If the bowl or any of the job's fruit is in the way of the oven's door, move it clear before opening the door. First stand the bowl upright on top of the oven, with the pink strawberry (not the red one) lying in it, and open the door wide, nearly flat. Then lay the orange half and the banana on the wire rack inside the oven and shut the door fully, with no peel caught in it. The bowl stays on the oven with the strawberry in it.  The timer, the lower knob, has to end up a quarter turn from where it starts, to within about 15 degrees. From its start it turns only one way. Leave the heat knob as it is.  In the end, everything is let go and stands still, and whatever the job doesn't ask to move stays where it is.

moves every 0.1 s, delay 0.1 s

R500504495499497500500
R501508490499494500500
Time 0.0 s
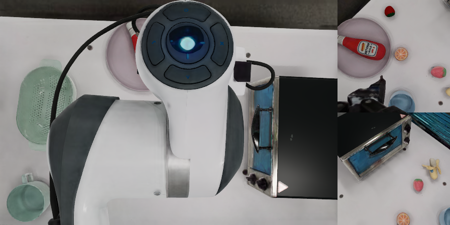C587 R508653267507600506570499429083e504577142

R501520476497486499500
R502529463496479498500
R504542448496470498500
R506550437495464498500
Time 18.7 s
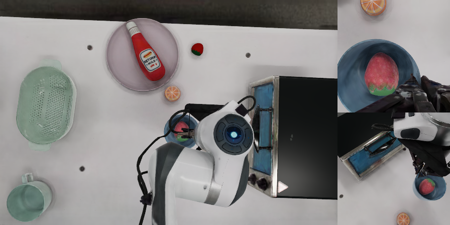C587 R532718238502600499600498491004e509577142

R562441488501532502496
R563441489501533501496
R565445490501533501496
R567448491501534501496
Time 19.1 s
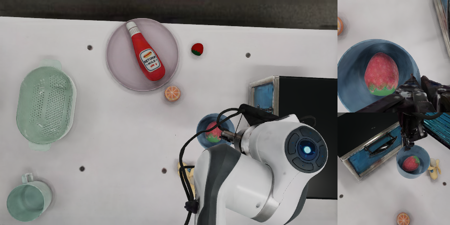C587 R555703234501600500592499461004e511576136

R571457491500535501496
R574465491500536501496
R577479493500537501496
R579492496500538502496
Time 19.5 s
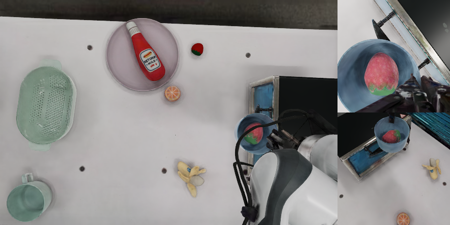C587 R578691230502600501574499432004e515576135

R577502499500537502496
R575507501499535502496
R565510503499531502496
R556512505500528502496
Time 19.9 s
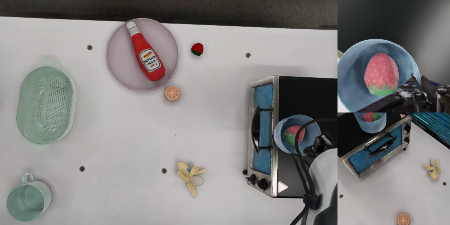C587 R603692226503600500546499411004e521579143

R536517507500520502496
R520521508501514502496
R507518509501509502496
R501513510502507501496
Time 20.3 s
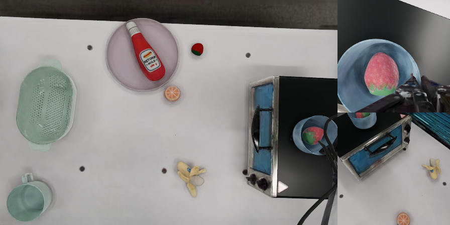C587 R616699225501600498529498404004e528584152

R499504510502505501496
R498502508502505501495
R498502508502504501495
R498502508502504501495
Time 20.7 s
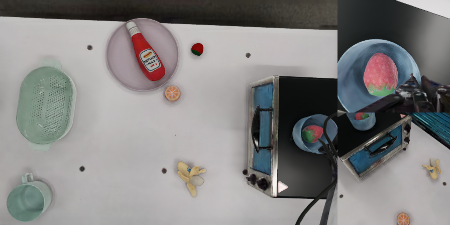C587 R616701225501600499527498404004e529585153

R498502507501504501495
R498502507501504501496
R498502506
R499502505
R499502504
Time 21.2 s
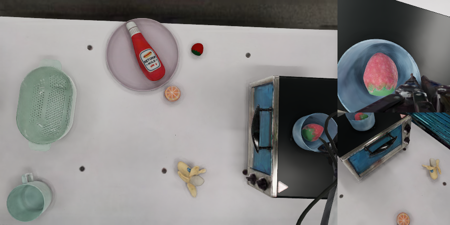C587 R616701226500600500524500403004e529585153

R499502502
R499502501
R498502500
R498502500
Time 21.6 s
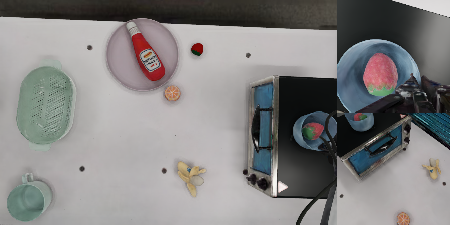C587 R616701227500600500523500403004e529585154

R498502500
R498502500
R498502499
R498502499
R499502499
R499502499
R499502499
R499502499500499500522
R499502499500499500522
R499502499500499500522
R499499499500499500512
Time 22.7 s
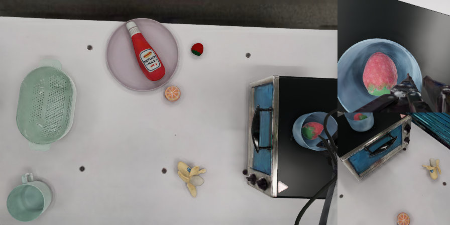C587 R616703227500600499523499403020e529586154

R501484500
R501472500
R493451502502501498493
R483434502501503498493
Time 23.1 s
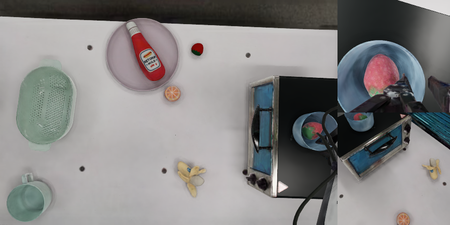C587 R616702229501600499524499403026e529586155

R455440508501507495494
R433453514500511493500
R417485517500513491500
R410512516500513491500
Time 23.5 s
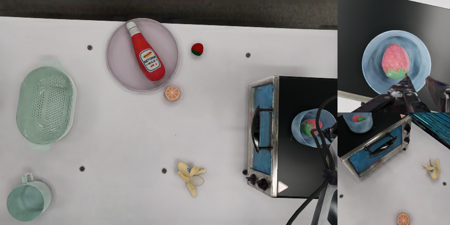C587 R606688236505600501515500401019e523582150

R422534512500512490500
R435544506500511491500
R460544499501508493500
R480540495501506494500
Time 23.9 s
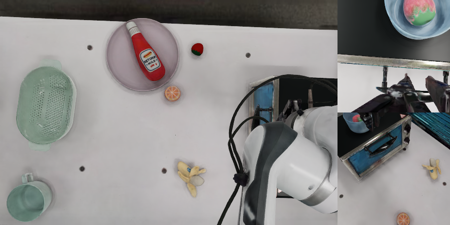C587 R581698244513599499501499400019e516579146

R497528491501503496500
R506519491500502496500
R507509493500501497500
R508501494500500497500
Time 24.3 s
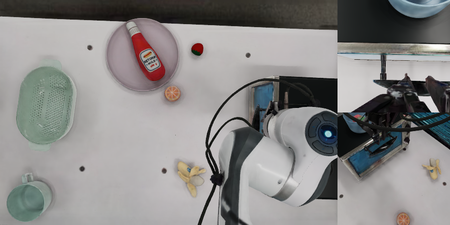C587 R577709244515599499497500400019e516580148

R507497494
R507495493
R507495493
R507495493
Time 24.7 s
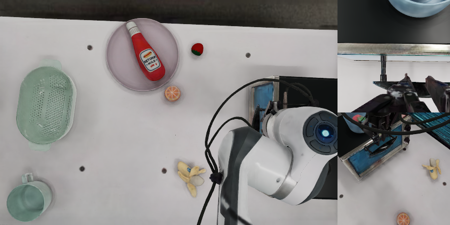C587 R577710244515599499497500400019e516580149

R505496493
R502496494
R499496495
R498496497
